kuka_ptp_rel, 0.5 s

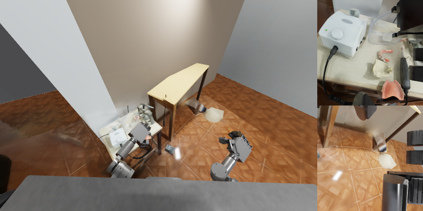R joints -107 91 -132 86 71 96 134, 427 -438 138, 71 20 -68, -20 98 8, 64, tips -59 -56 143, -76 -128 142, -53 -148 141, -5 -90 64. L joints -75 -96 -63 95 -144 7 11, 442 168 138, 7 36 -93, 100 -4 5, 75, tips -59 71 137, -72 151 129, -53 183 130, -11 105 32. Torso joints 32. Base. Camera 58 -1 807, 73 5 -68, 3 -100 -3

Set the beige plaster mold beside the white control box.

R: GRIP(67.3)
L: PTP_REL {A1 -8.47, A2 -2.12, A3 -12.45, A4 -22.45, A5 -4.38, A6 -17.19, A7 2.66}
L: GRIP(77.1)
SET_base({forward 0.3, left -0.2, turn_left -0.03})
